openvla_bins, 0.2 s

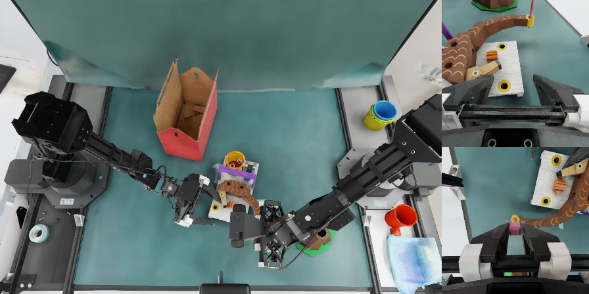R 95 233 761, -28 37 89, 6 -91 40, 15. L -21 192 872, 82 49 29, -37 85 -38, 63. Camera 906, -1 -42 -91

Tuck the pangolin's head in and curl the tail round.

114 125 129 128 128 128 0 128 128 128 128 128 128 255
